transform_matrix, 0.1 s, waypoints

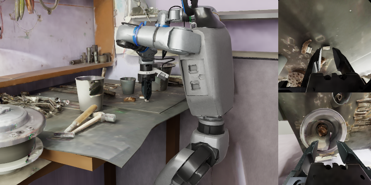R 293 -229 164, 13 9 -99, 99 -3 13, 50. L 219 -6 19, -1 0 -100, -72 70 1, 30. Camera -367 951 272, 53 -82 -21, -84 -54 -1
right matrix: 0.022 0.991 0.135 0.293 0.996 -0.034 0.086 -0.229 0.089 0.132 -0.987 0.164; gripper: 0.050
left matrix: -0.698 -0.716 -0.014 0.219 -0.716 0.698 0.000 -0.006 0.010 0.010 -1.000 0.019; gripper: 0.030

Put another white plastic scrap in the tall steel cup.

right matrix: 0.016 0.991 0.135 0.293 0.996 -0.028 0.085 -0.229 0.088 0.133 -0.987 0.163
left matrix: -0.701 -0.713 -0.008 0.219 -0.713 0.701 0.004 -0.007 0.002 0.009 -1.000 0.011; gripper: 0.031
